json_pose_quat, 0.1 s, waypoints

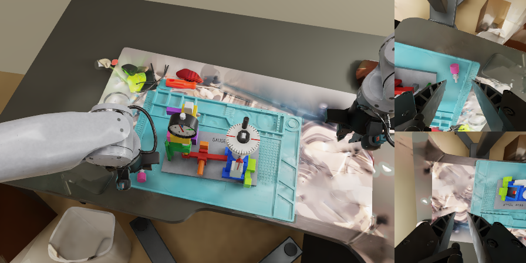R 440 -233 182, 2 -1 -100, 0 100 -1, 21. L 351 242 65, 16 4 -99, -19 98 0, 49. Camera 83 40 790, 47 7 -88, 16 -99 0
{"right": {"position": [0.440, -0.233, 0.182], "rotation": [0.011, -0.002, 1.000, -0.004], "gripper": 0.021}, "left": {"position": [0.351, 0.242, 0.065], "rotation": [0.080, -0.096, 0.992, 0.010], "gripper": 0.049}}

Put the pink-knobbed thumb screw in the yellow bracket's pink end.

{"right": {"position": [0.440, -0.256, 0.176], "rotation": [0.009, 0.004, 1.000, -0.003], "gripper": 0.023}, "left": {"position": [0.346, 0.235, 0.059], "rotation": [0.058, -0.113, 0.992, 0.007], "gripper": 0.048}}
